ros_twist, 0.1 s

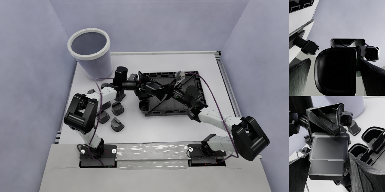R 283 -24 237, 61 79 1, 67 -51 -53, 63. L 300 0 211, 13 -95 -27, 53 -16 83, 86. Camera -169 45 960, 49 0 -87, -2 -100 -1

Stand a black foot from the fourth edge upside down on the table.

right_twist: {linear: {x: -0.055, y: -0.041, z: -0.045}, angular: {x: -0.39, y: 0.20, z: 0.04}}
right_gripper: {position: 0.022}
left_twist: {linear: {x: 0.074, y: 0.100, z: -0.060}, angular: {x: 0.35, y: -0.18, z: 0.23}}
left_gripper: {position: 0.086}
